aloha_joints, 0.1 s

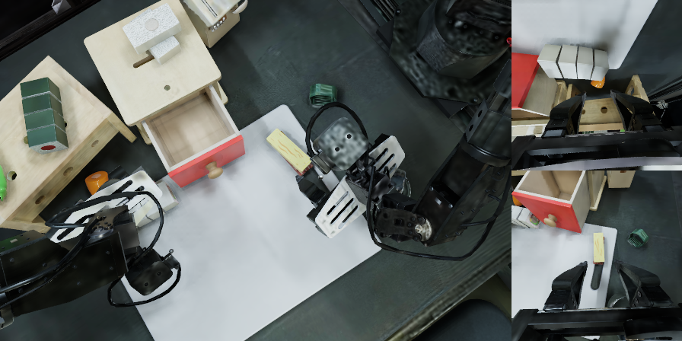R joints 33 13 32 -44 71 137, -38 -156 54, 69 14 -71, 20 -98 0, 52. L joints -2 12 25 36 63 62, 106 122 64, 51 5 -86, -9 100 1, 49. Camera -119 -8 705, 19 -11 -98, -57 -82 -2
[-0.037, 0.201, 0.435, 0.620, 1.092, 1.087, 0.79, 0.571, 0.228, 0.560, -0.769, 1.237, 2.393, 0.84]

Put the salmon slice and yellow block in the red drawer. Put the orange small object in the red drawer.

[-0.033, 0.205, 0.434, 0.624, 1.092, 1.085, 0.79, 0.571, 0.228, 0.560, -0.769, 1.237, 2.393, 0.85]
